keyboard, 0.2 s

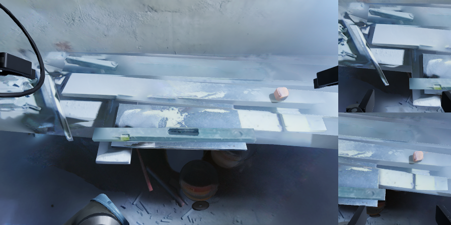R 355 347 288, 0 88 47, 100 -2 4, 87. L -352 325 309, 0 87 49, 100 1 -2, 88. Camera 1477, -2 85 53, 100 3 0

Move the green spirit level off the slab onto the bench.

R> a40 f31 w7 k2 q9 l2
